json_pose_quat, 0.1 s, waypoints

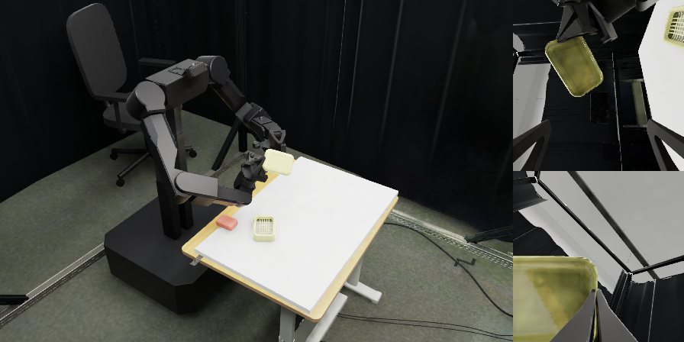R 471 -81 291, 50 10 86, -60 -68 42, 1. L 439 91 218, 63 -77 5, 8 0 -100, 99. Camera 1246 -1299 1225, -46 69 -56, 83 55 0
{"right": {"position": [0.471, -0.081, 0.291], "rotation": [0.374, 0.219, 0.146, 0.889], "gripper": 0.001}, "left": {"position": [0.439, 0.091, 0.218], "rotation": [0.265, -0.210, 0.655, -0.676], "gripper": 0.099}}

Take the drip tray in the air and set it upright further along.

{"right": {"position": [0.466, -0.071, 0.277], "rotation": [0.258, 0.265, 0.108, 0.923], "gripper": 0.000}, "left": {"rotation": [0.265, -0.213, 0.651, -0.679]}}
